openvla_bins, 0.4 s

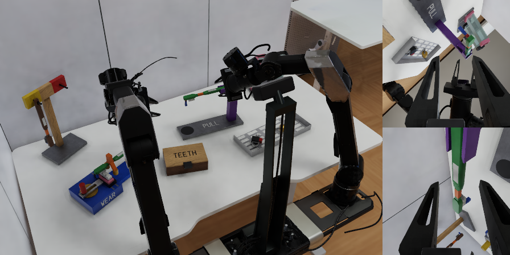R 95 -131 1292, -47 10 88, 24 97 2, 42. L -112 -60 1211, 52 5 85, -16 -98 15, 35. Camera 922, -1 -76 -65

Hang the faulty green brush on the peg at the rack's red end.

119 130 141 130 127 127 108 128 128 128 128 128 128 96
